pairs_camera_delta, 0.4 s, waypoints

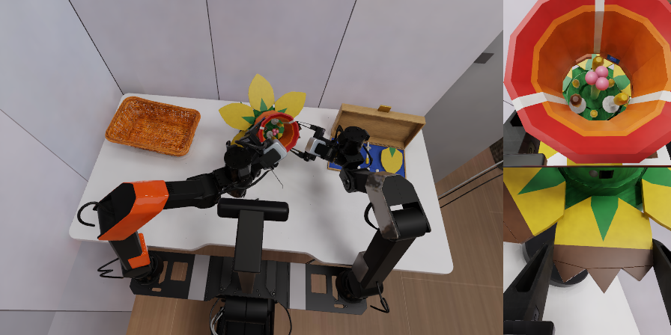R 125 -100 858, -84 -42 34, 37 -91 -22, 74. L 56 -90 738, 51 -70 49, 64 70 32, 77. Camera 889, 1 -46 -89

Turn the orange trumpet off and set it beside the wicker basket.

R: position x=+0 y=+0 z=+0 grip=-13 | L: position x=-3 y=+18 z=-45 rotation rx=+9.7 ry=+11.3 rz=+5.2 grip=-17
